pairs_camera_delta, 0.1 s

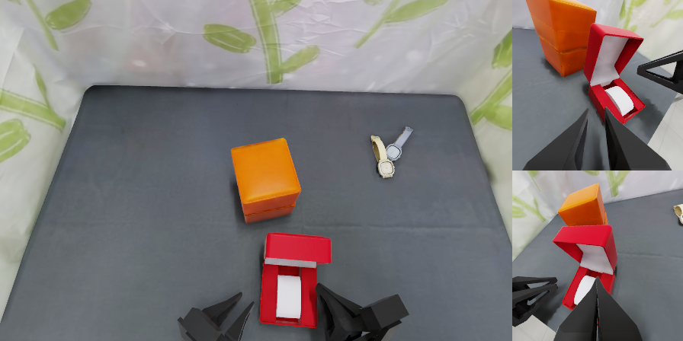R 102 191 412, -39 -52 76, 91 -14 38, 0. L -22 222 437, 61 -46 64, 79 43 -43, 23. Base. Camera 552, 1 -39 -92

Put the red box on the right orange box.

R: position x=+15 y=+18 z=+12 rotation rx=-0.4 ry=+0.8 rz=-0.5 | L: position x=-9 y=-10 z=+12 rotation rx=-0.1 ry=-3.0 rz=-3.3 grip=+11
